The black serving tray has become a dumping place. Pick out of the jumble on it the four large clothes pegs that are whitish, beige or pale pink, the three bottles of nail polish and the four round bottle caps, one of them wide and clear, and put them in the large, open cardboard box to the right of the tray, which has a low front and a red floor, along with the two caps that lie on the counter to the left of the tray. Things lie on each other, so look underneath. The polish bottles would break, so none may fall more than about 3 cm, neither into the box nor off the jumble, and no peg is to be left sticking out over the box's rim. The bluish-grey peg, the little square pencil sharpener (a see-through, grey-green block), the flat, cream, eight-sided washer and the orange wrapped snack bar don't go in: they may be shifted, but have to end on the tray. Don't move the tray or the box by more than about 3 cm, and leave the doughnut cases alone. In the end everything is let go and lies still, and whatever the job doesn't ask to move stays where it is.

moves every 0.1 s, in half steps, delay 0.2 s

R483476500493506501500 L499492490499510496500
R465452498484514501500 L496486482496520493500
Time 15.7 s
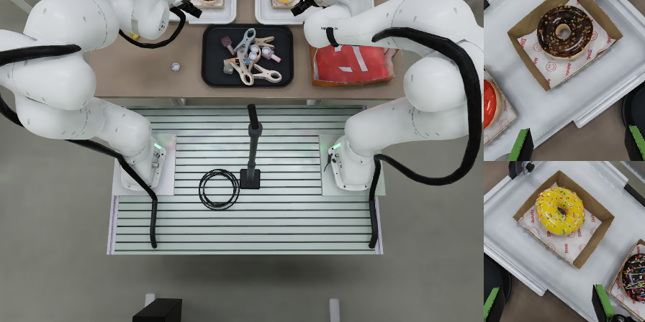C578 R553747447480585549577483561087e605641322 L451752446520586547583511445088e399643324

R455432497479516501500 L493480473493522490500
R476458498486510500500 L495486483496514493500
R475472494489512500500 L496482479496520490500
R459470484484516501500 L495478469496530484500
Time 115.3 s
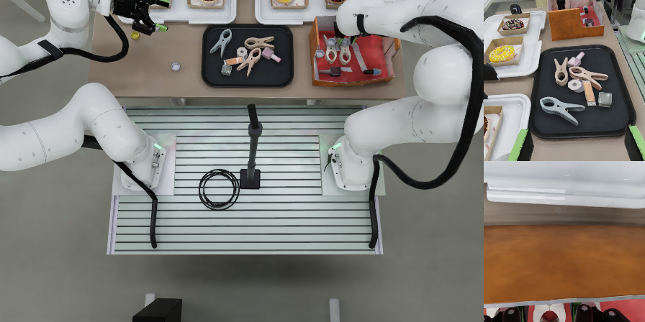C578 R595768422500600500600500503041e612642319 L443726414590544498498500400088e341673306

R479384490499492499500
R456430490499484499500
R442460487499478501500
R438478482500478500500
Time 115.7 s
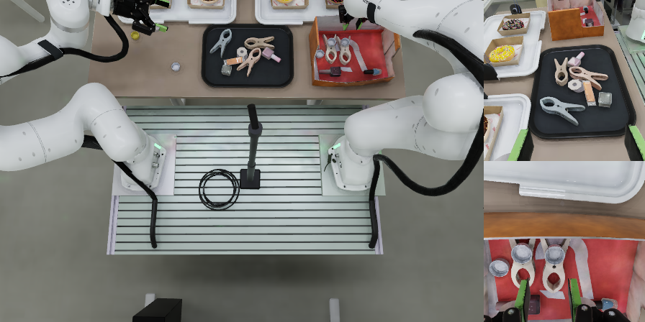C578 R591744421500600501600500510041e615643308 L443726414590544498498500400088e341673306

R438484485500478500500
R437490484499476499500
R431500484497476500500
R431500486500476500500
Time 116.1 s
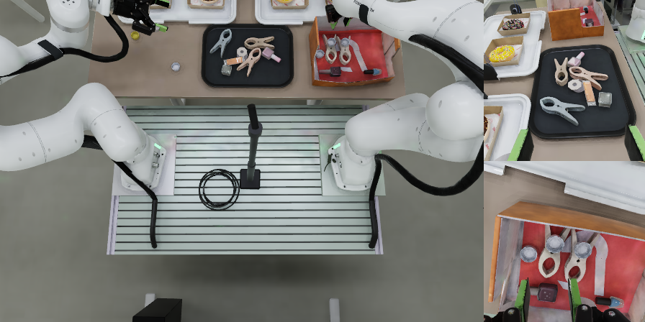C578 R577741418500600500596500528041e616644308 L443726414590544498498500400088e341673306

R434498486500476500500
R434500486500476500500
R431500486499476501500
R432504488500476500500
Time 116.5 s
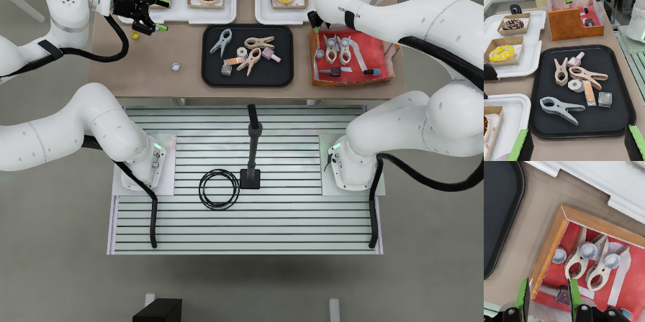C578 R563741415500600500589499545041e615643311 L443726414590544498498500400088e341673306

R434508486500474500500
R434518486500474500500
R435522488500474500500
R439530489500474500500
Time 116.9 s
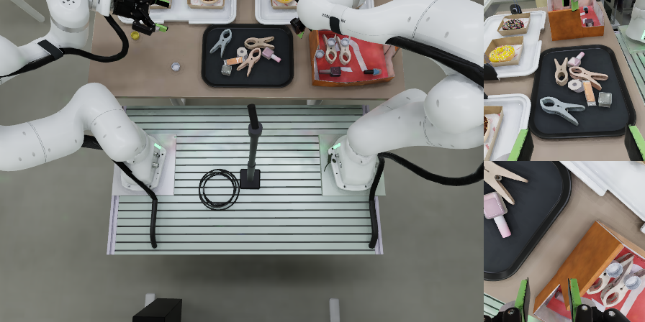C578 R549743412500600500578500562041e613642316 L443726414590544498498500400088e341673306

R446530491499476501500
R468522495499486501500
R476518495500490500500
R477518494500488500500
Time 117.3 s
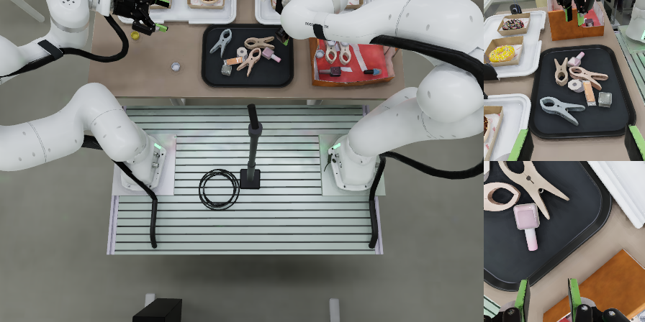C578 R538749410500600500567500574041e609641322 L443726414590544498498500400088e341673306

R476524493500488500500
R482520498500492500500
R487512498501494501500
R489508497500494500500
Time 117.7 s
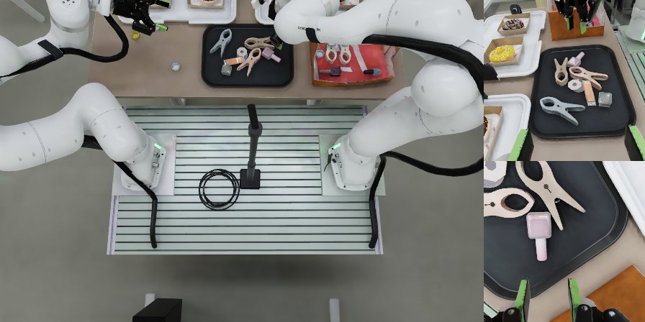C578 R534754409500600500561500579041e606641325 L443726414590544498498500400088e341673306

R490510496500494500500
R489512497500494500500
R487510498
R490508498500496500500
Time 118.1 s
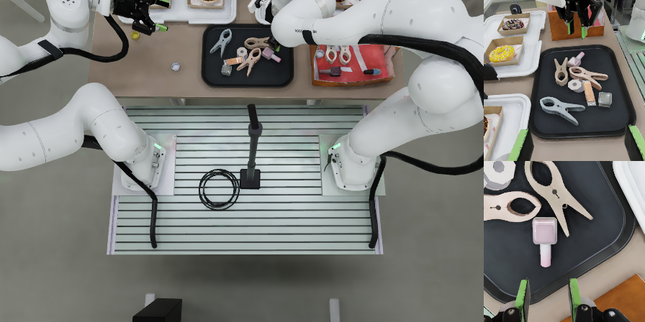C578 R532756409500600500557500582041e605641326 L443726414590544498498500400088e341673306

R494504500
hold
hold
hold
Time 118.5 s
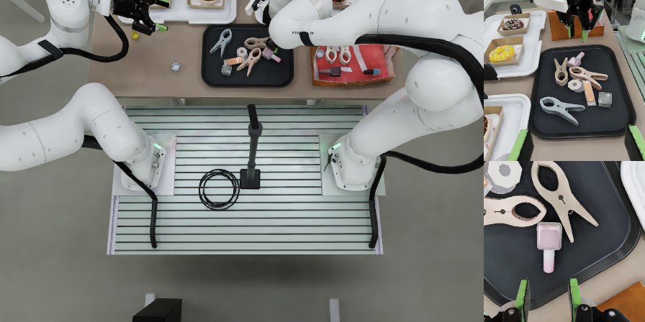C578 R530757409500600500556500583041e604641328 L443726414590544498498500400088e341673306

R500528500500500500489
R501556499500500500489
R500568500500500500491
R499546501
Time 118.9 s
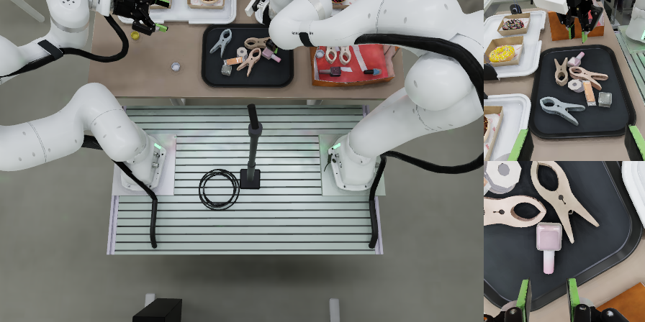C578 R531762408501600500556500583030e602641329 L443726414590544498498500400088e341673306

R499528501
R500526500
R500528500
R500522500
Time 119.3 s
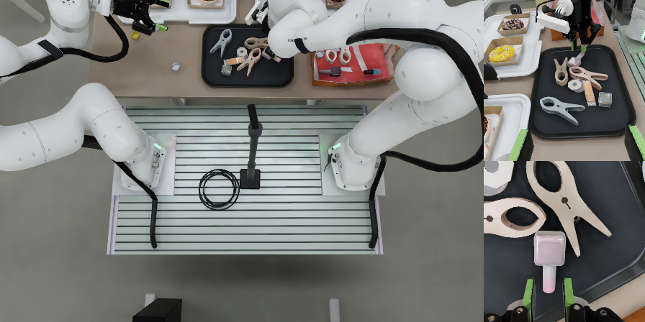C578 R530770409500600500556500583029e599642334 L443726414590544498498500400088e341673306

R500516500
R501516501
R501516501
R500516500
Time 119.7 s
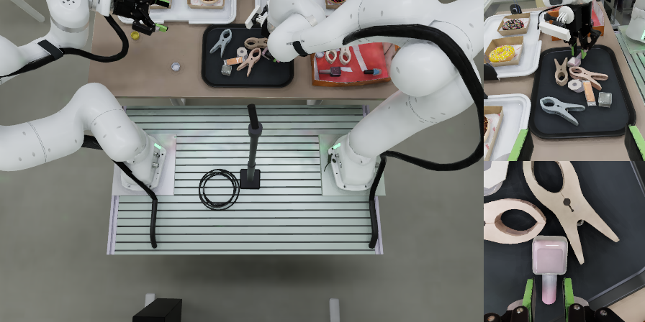C578 R530774409500600500556500583029e597642336 L443726414590544498498500400088e341673306

R500514500
R500508500
hold
hold
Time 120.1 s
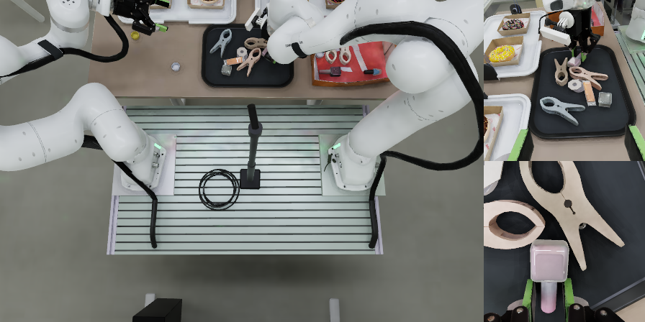C578 R530777409500600500556500583029e596642337 L443726414590544498498500400088e341673306

hold
R501500499500500500470
R501500499500500500470
R501500499500500500473
